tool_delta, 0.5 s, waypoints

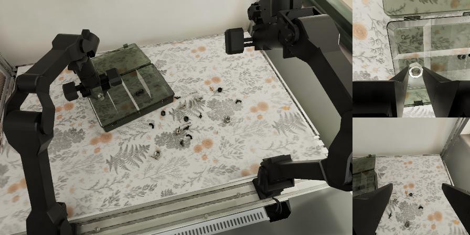R 206 422 533, -16 65 74, 98 1 20, 86. L -282 637 497, 0 100 7, 91 -2 41, 20. Camera 716, 0 84 54, 100 0 0

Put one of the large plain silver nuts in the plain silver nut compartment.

R500500500500500500500 L499500530499500500480
